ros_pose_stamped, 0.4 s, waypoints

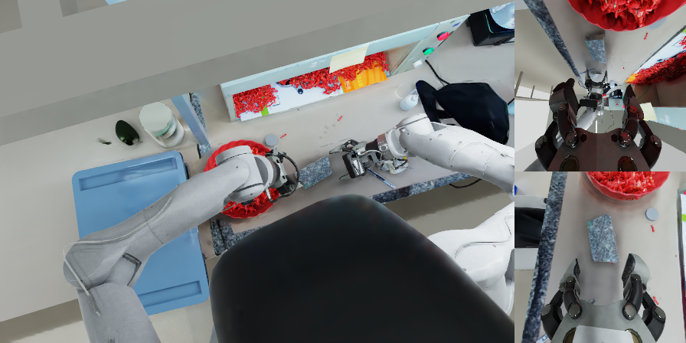R 279 -285 68, 10 76 -64, 99 -4 11, 80. L 305 -124 188, -2 -52 -86, 100 -4 0, 81. Camera 192 16 1040, 17 -7 -98, -39 -92 0
right_pose: {position: {x: 0.2790, y: -0.2853, z: 0.0683}, orientation: {x: -0.636, y: -0.646, z: -0.337, w: 0.253}}
right_gripper: {position: 0.0801}
left_pose: {position: {x: 0.3049, y: -0.1236, z: 0.1882}, orientation: {x: 0.695, y: 0.666, z: -0.195, w: 0.186}}
left_gripper: {position: 0.0813}

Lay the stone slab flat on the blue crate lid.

right_pose: {position: {x: 0.2846, y: -0.2889, z: 0.0627}, orientation: {x: -0.575, y: -0.710, z: -0.344, w: 0.217}}
right_gripper: {position: 0.0804}
left_pose: {position: {x: 0.3049, y: -0.1236, z: 0.1882}, orientation: {x: 0.696, y: 0.666, z: -0.195, w: 0.185}}
left_gripper: {position: 0.0803}
